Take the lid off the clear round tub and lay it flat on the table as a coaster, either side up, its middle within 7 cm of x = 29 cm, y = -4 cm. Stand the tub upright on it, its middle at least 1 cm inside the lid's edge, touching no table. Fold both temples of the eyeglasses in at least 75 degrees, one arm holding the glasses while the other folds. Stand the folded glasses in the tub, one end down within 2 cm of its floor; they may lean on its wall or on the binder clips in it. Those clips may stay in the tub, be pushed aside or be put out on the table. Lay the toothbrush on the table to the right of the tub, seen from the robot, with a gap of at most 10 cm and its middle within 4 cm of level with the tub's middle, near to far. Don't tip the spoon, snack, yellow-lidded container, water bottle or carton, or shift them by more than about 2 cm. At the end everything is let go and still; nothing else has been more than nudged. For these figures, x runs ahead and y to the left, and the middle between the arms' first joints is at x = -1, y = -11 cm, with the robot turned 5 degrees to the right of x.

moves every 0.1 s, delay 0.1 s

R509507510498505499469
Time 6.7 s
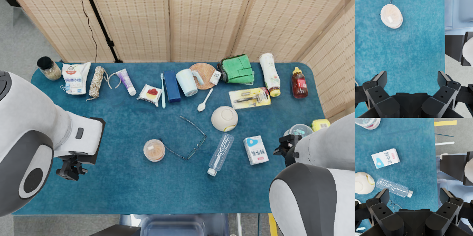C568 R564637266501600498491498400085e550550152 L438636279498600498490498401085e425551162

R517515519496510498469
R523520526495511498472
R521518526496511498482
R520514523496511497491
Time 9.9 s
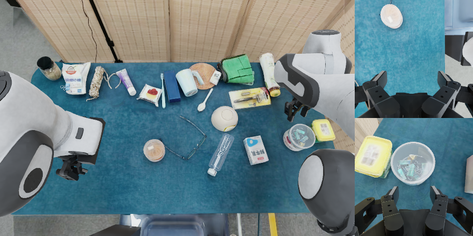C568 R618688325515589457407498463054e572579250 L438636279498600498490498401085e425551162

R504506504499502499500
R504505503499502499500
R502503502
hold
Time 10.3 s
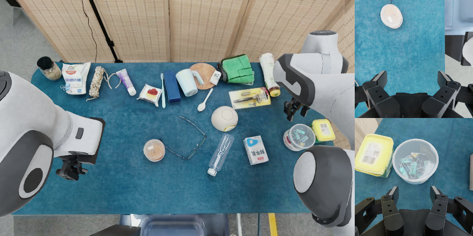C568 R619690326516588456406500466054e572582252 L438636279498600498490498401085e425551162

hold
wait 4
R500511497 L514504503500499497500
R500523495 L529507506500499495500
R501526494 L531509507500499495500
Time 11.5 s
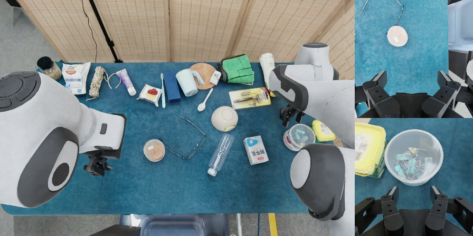C568 R619701323516588455406499466054e573585254 L454640282508600499492499400085e425549168

R504510492 L531508507500498494500
R503506493 L529507506500498495500
R501503489 L529508507500499495500
R499500484500501500500 L531508508500499494500
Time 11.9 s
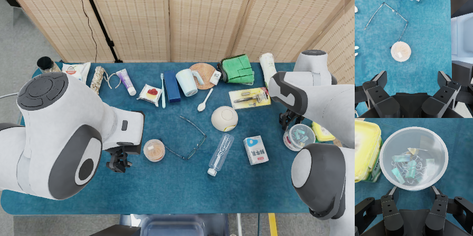C568 R620705320515588455406499466054e573585254 L464643284515599499494500400085e425547174

R499499483 L529508507499499495500
R498500481500501499500 L530508507499499495500
R498502478500502499500 L532507508500498494500
R497502478 L529507506500499494500
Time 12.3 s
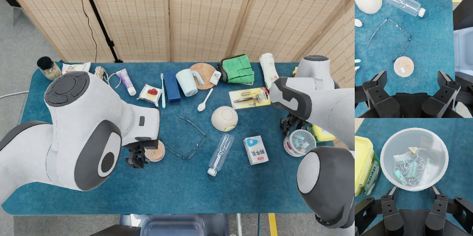C568 R619705312515588454405500469054e573580251 L478647287524597499496499400085e426545182

R499500479500504500500 L529509506500499495500
R499500477499506500500 L531507508500498494500
R498501478499506500500 L529507507500499495500
R499501479499508500500 L529509507499499495500
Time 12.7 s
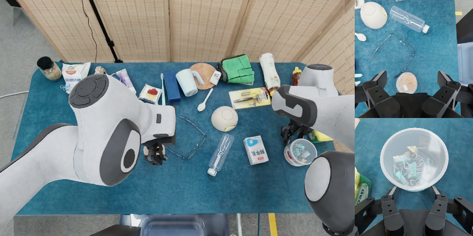C568 R619705303512587452403499475054e573575248 L490650289531595499498500400085e428543189

R499500479499512499500 L531508508499499494500
R501500480499511500500 L530507507500499494500
R502500483498511500500 L530508507500499495500
R501501484497513500500 L531507507500499494500
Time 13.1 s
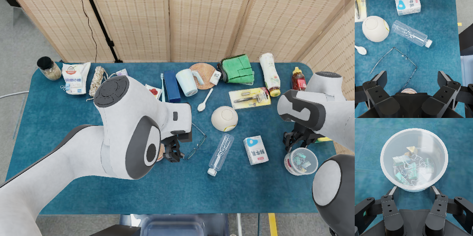C568 R619705295505586449400500491054e574573246 L502653292538592499500499400085e432543198

R500501486496511500500 L529508507500499494500
R502502489496511501500 L530510507500499494500
R502501489495513501500 L531508507499499494500
R502501490496511501500 L530506506499499495500
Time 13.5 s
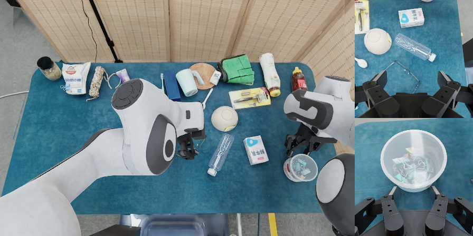C568 R619705289495583444400500509054e576574246 L514656294546589499501499400085e436543205

R503501490496511501500 L530508505500499495500
R501501489495513501500 L531509504500498494500
R502501490496511501500 L530508502500499494500
R503502491497511501500 L530509501500499494500
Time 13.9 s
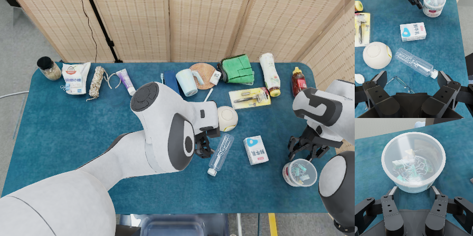C568 R620705284483579441404500527054e579577246 L527659296552585500503498400085e441545212

R500501489496513502500 L531508499499498493500
R501501490496511502500 L529508497499499494500
R503502491496511502500 L530510495500499494500
R500501491496513502500 L530508494500498493500
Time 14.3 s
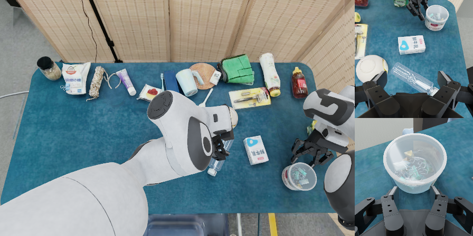C568 R621705279471575441410500543054e582579246 L539663295559580499504496400085e447547218

R500501492496512503500 L528508492500499494500
R503502491497511503500 L528509489499499494500
R501501490496513503500 L528508489499499493500
R500501492497511502500 L525508489500499494500
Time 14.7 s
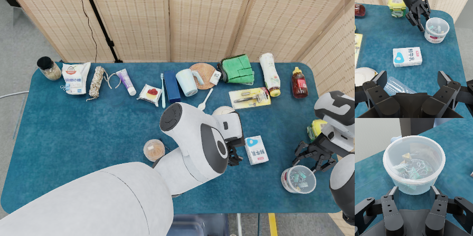C568 R621705275458571443420500559054e586581246 L550666291567575500505494400085e452550222

R501501492497511503500 L525509486500498495500
R499501492496513503500 L526508483500498494500
R499501492497512503500 L524507484500499494500
R501502492498511503500 L522509482499499495500
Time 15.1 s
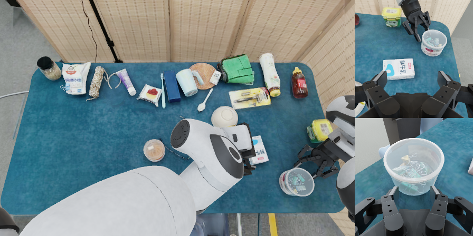C568 R620705272447566448430500572054e590583245 L559668285572569500507493400085e456552224

R498501492497512504500 L522507482499499494500
R498501492497511504500 L521507481500499494500
R509498497498511505500 L522508479500499495500
R517492503498512505500 L522508480499498494500
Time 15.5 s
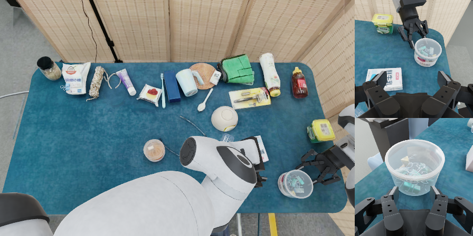C568 R620706269435562455443500582054e594584244 L568671276577564500507492401085e460554226

R519492505498510505500 L521508481499499495500
R512492498500510506500 L521511482500499494500
R503490496502512507500 L523512483500499493500
R502489495503511505500 L520513484499499494500
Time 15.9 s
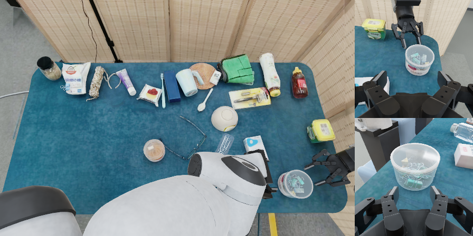C568 R626702269423555468459497591054e601589241 L578675267583556500508490401085e465558228

R505487492503511505500 L519518487499499495500
R502488494502511506500 L518517492500498494500
R501490495502511506500 L518520491500498494500
R502496496501506503500 L510512495
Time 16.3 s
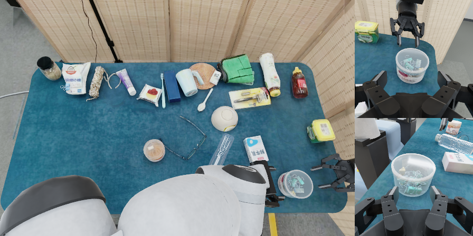C568 R628696267414549483476491597054e605586236 L586682261587549501508488401085e471562231

R500495497501504502500 L507507500500500498500
R499495499501504502500 L505508502499500497500
R501494497501505503500 L507514498499500497500
R502495495501504503500 L506514500
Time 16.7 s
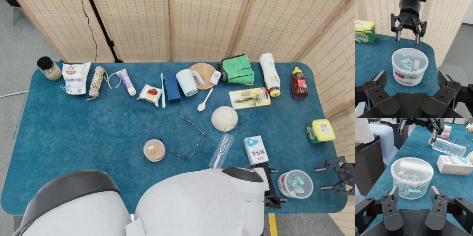C568 R628694266412546490483489598054e607586234 L588685260589546501508487401085e474566233

R501497498501503502500 L506507500500499498500
R500498500501503501500 L505505499
R500498498501503501500 L503508500
R500497497500503502500 L504508500500500499500
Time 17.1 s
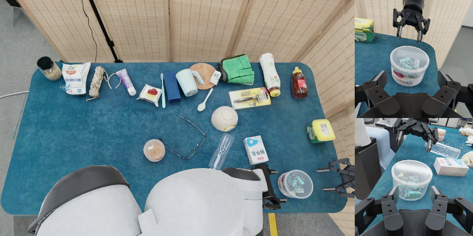C568 R629693265410544496489487598054e608585232 L590690260590544501508486401085e476569235

R500497497500503502500 L506506500
L503505499500500499500
L501503500
hold
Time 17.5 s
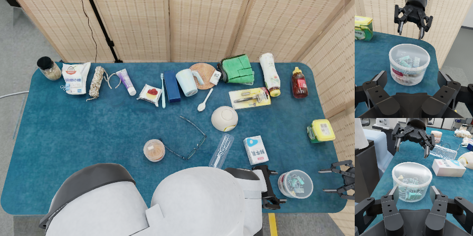C568 R629692264409542499492486599054e609585230 L592692260590543501508486401085e478571236

hold
hold
R492510499500500500531 L507509501
R485519499500500500531 L514518502
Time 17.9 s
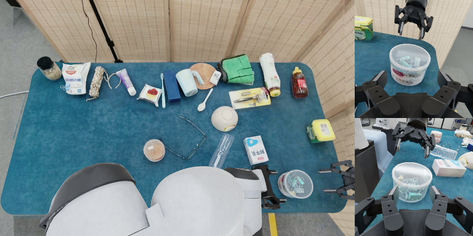C568 R629692264409542499492487599054e609585231 L592692260590543501508486401085e478571236

R479524498501500500528 L520523503
R480523499501500500519 L519519504
R483513499500500500510 L516510504
R484507499 L515507502
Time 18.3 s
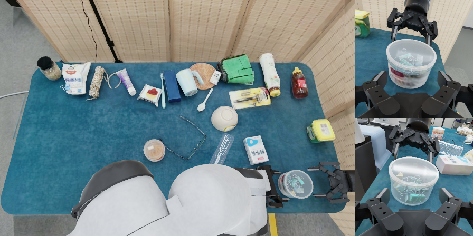C568 R622700263409542499492486599083e608585232 L598699261591542501508486401085e484579239

R488502499 L513505501
R490500499 L511504501
R491499499 L510499502
R488499499 L511497501
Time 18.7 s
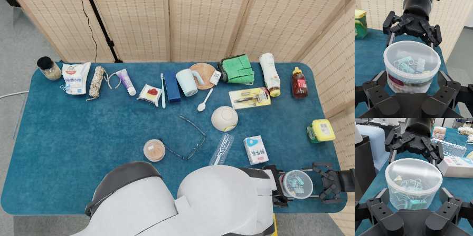C568 R616701263409541498492487599084e606584233 L603701261591542501508486401085e486583239

R486498497500499503500 L512495501500500497500
R483497497499498506500 L514494501500500494500
R482497497503498507500 L514494501496500494500
R482497498507498506500 L513494502491499496500
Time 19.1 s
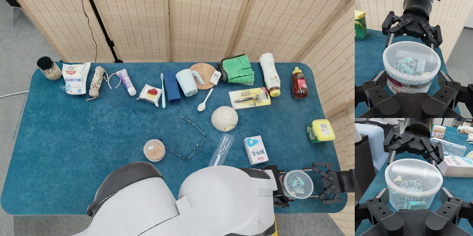C568 R616701263410543499493486599085e605583233 L604701261591542501507486401085e487583238

R482498497510498505500 L513494502489500497500
R481499497510498505500 L514495502489500497500
R480501496510498505500 L514497502489499497500
R479502495510497505500 L514498502489499497500
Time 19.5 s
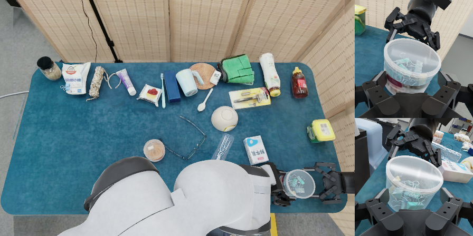C568 R617700264409541504493475597085e606582231 L604700261592540496507474404085e485583241

R478502494508497505500 L515499502490500497500
R482500493507497504500 L514496505492500497500
R500500500500500500500 L500500500500500500500
R500500500500500500500 L500500500500500500500
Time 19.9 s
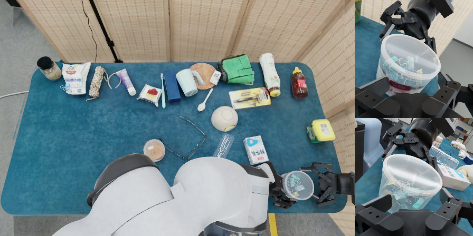C568 R614701264408538508493463593084e607582230 L605701258592539491506463407085e485585243

R496501499 L498501498
R496500499
R506500498 L495498503
R514499497 L488496507
